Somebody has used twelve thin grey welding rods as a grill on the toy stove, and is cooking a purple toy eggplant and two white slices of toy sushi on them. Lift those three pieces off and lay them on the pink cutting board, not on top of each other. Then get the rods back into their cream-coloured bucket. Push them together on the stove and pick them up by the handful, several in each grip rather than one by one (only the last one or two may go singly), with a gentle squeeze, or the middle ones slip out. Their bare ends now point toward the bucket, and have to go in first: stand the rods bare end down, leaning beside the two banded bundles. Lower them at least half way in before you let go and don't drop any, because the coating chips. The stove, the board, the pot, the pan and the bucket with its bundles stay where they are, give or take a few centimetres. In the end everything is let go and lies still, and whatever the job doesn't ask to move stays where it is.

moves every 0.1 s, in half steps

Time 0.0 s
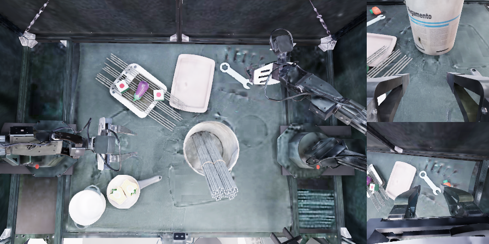C583 R562693323471582549595520523053 L464686254585553497504499600052

R496498502500498500500
R484496505500494496500
R465490511499486492500
R440480519501476490500
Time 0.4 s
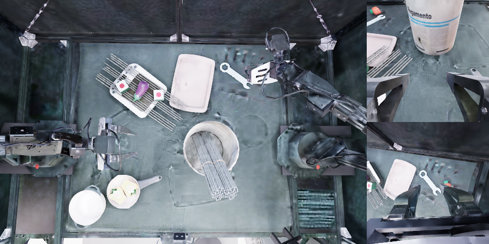C583 R560693324472584546595516528053 L464686254585553497504499600052

R418476521501468488500
R398474519499462486500
R382476516499456484500
R369478509500452482500
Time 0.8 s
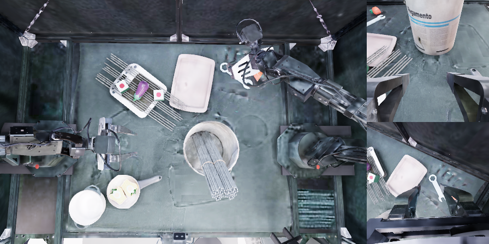C583 R543692327471588538586506550053 L464686254585553497504499600052

R359482502500446482500
R352484489499444484500
R349488477497440484500
R349492465499438486500
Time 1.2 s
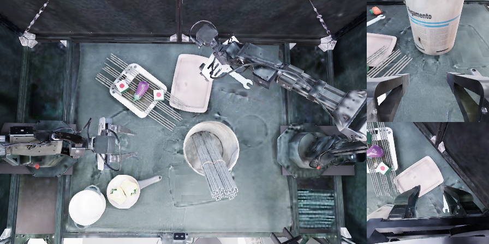C583 R518693325472592526563497578053 L464686254585553497504499600052

R352498453499438486500
R360502444499440488500
R371502434497442490500
R384502432497444494500
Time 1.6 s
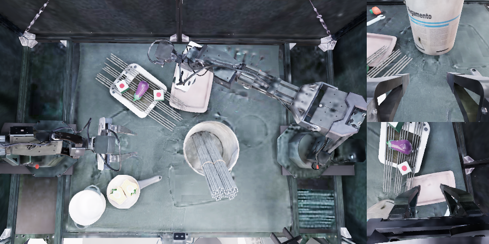C583 R496698315475596513528494596053 L464686254585553497504499600052

R400502431498448496500
R415500436498456498500
R429494442498464500500
R448488453500472500500
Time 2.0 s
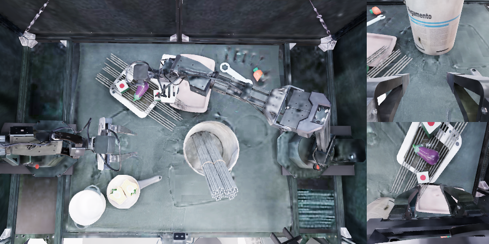C583 R483703304478597505502496600053 L464686254585553497504499600052

R465480469500482504500
R477476482500492504500
R485472493501498506500
R488470497501498506500
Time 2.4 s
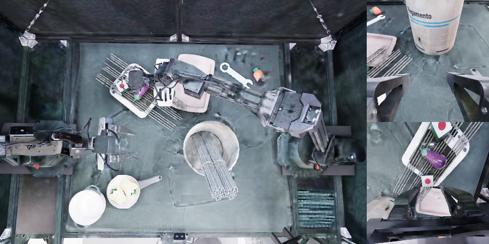C583 R481704302479598503496496600053 L464686254585553497504499600052

R490470495501498506500
R488470495501498506500
R488470497501500506500
R490474495501500506500
